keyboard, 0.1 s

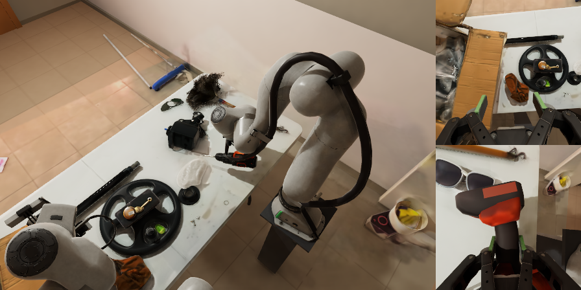R 148 1040 771, 43 88 21, 80 -26 -55, 47. L -398 729 222, -36 89 29, 66 2 75, 90. Camera 1125, 0 80 60, 100 0 0

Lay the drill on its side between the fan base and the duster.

R> a1 f3 s1 i1 x40
